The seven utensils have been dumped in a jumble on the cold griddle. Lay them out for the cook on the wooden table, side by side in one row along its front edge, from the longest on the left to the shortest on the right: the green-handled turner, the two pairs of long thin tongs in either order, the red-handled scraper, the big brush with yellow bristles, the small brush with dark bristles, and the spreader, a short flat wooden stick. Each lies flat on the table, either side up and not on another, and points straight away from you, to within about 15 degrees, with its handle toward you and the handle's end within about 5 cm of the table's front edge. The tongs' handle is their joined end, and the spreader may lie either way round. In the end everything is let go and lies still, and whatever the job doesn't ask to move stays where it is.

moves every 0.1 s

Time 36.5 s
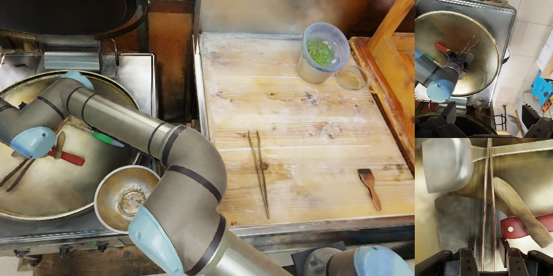C560 R389704343495599511588510454034 L366587296488587548403500476087

R500500500500500500466
R499499500500500501467
R500499500500500500482
R500499500500500500493
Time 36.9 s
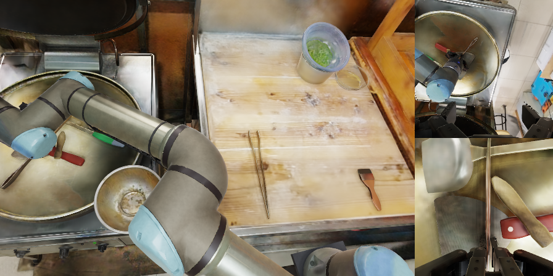C560 R389704343495599512588510454007 L366587296488587548403500476087

R500499500500500500493
R500503499500500500493
R500502499
hold
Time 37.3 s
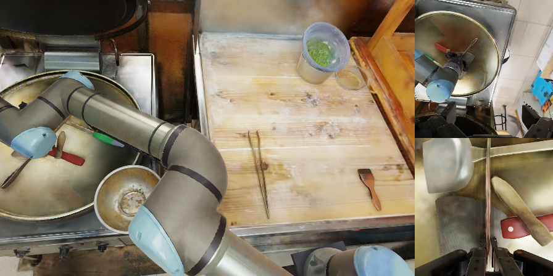C560 R389704343495599512588510454007 L366587296488587548403500476087

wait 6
R501491500
R503482499
R508463498
R511449498500502500493
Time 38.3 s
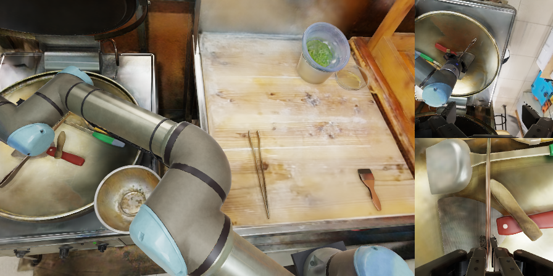C560 R391697342495599511588509454007 L366587296488587548403500476087

R526439497500507500493
R538436498500513500493
R556444497499520500493
R563453498499524501493
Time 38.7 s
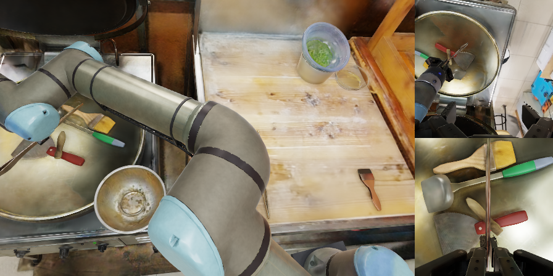C560 R405677340498599511579508439007 L366587296488587548403500476087

R575472497499528501493
R577480498499529501493
R580491498499531500493
R579494498499531500493
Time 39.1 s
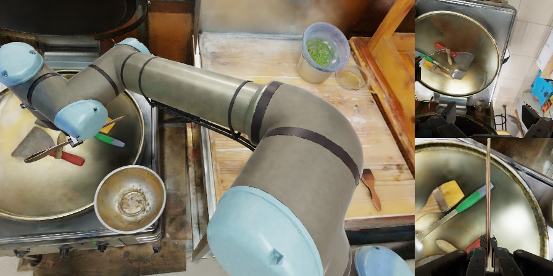C560 R433671339501600509551507414007 L366587296488587548403500476087

R579497497499532500493
R580497498499531501493
R579497498499532501493
R580497498499531502493
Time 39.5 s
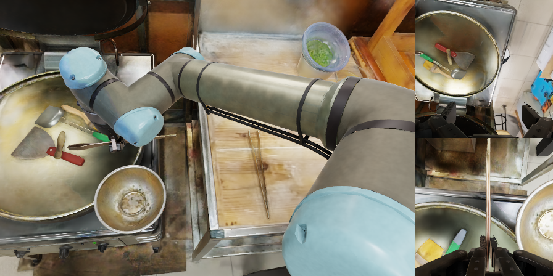C560 R463671337504600507513506401007 L366587296488587548403500476087

R579497498499532502493
R580497498499531502493
R579498497499532501493
R579498497499531501493
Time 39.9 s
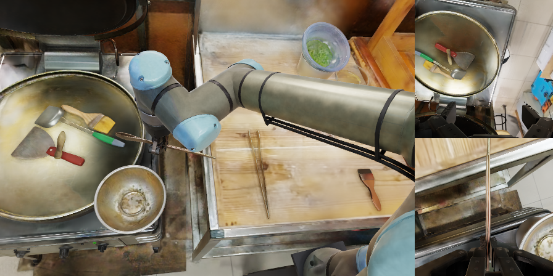C560 R492671336505600503474504404007 L366587296488587548403500476087

R579498497499532502493
R579498498500531502493
R579498497500532502493
R579499497500531501493
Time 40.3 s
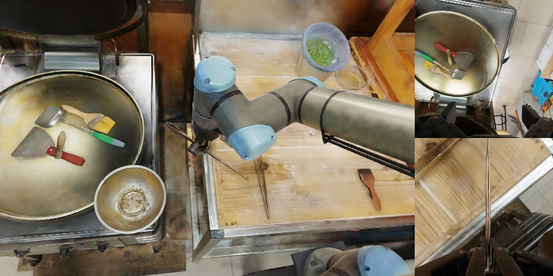C560 R521671335504600501438503421007 L366587296488587548403500476087

R579498497500532502493
R579499498500531502493
R579500497501532502493
R579501497501531502493
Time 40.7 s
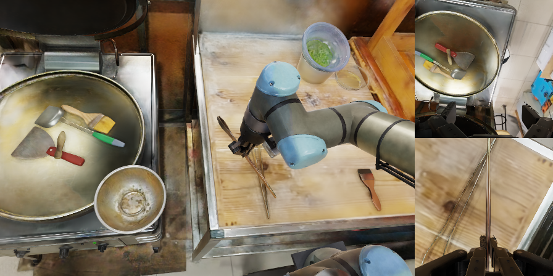C560 R549671334502600500413501452007 L366587296488587548403500476087

R577506497501531501493
R576511498501530502493
R562522498500525501493
R550528498501519501493
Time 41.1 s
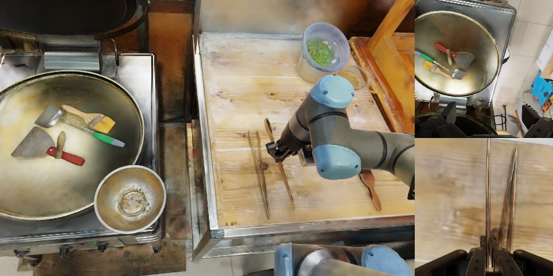C560 R575676333500600500401500485007 L366587296488587548403500476087

R526529499500510500493
R513525499500505500493
R502514500
R501506500
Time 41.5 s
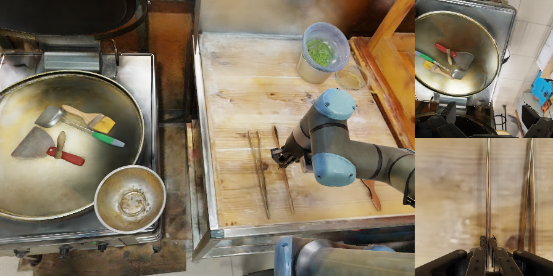C560 R580684332500600500400500491007 L366587296488587548403500476087

hold
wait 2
R500505500
R500510500
R500513499
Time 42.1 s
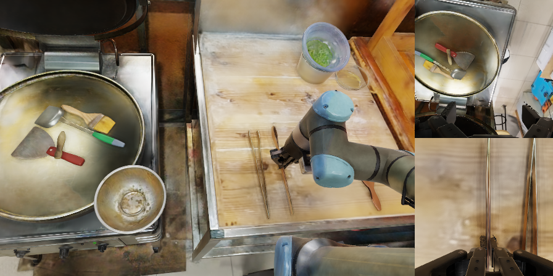C560 R580686333500600500400500491007 L366587296488587548403500476087

R500512499
R500510499
R500508500
R501504500
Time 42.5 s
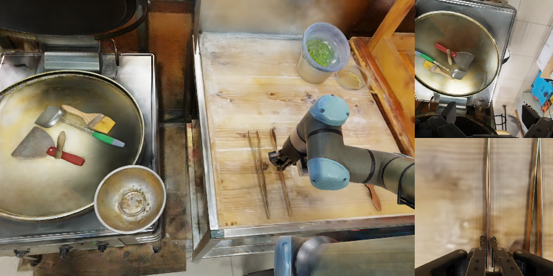C560 R580690332500600500400500491007 L366587296488587548403500476087

R501502500
hold
hold
hold
R500500500501500500525
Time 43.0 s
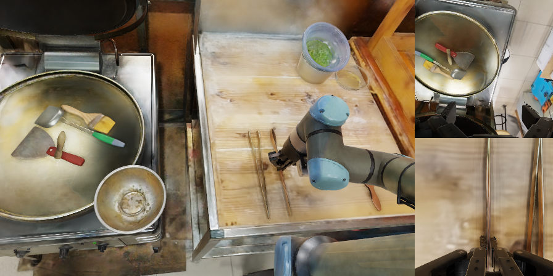C560 R580690332500600500400500491007 L366587296488587548403500476087

R500500500501500500525
R500500500500500500525
R500499500500500500514
hold
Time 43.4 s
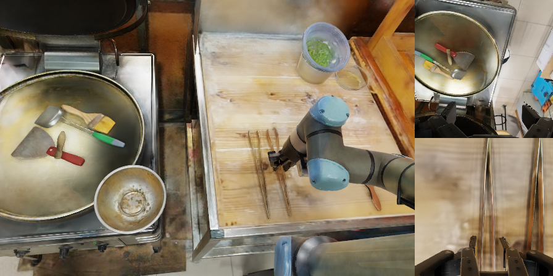C560 R580690332500600501400500491032 L366587296488587548403500476087

hold
hold
hold
R499491499
R499480500
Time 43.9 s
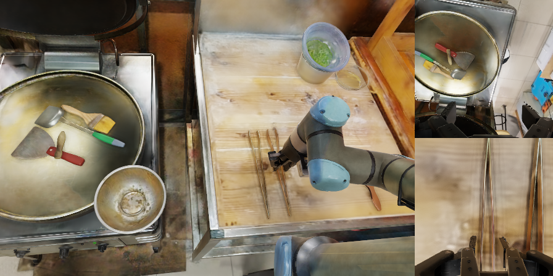C560 R580688332500600501400500491032 L366587296488587548403500476087

R487464502
R475456504
R452458506500499500500
R438466507
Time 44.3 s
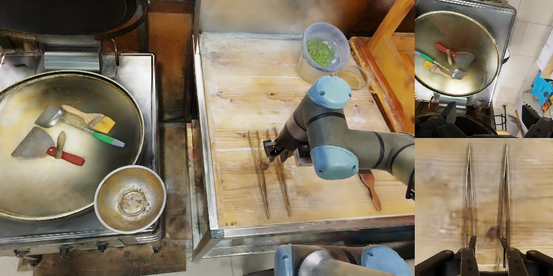C560 R569674333500600501400500491032 L366587296488587548403500476087

R426480508499499500500
R424488508
R423496508499499500500
R423498507499498500500
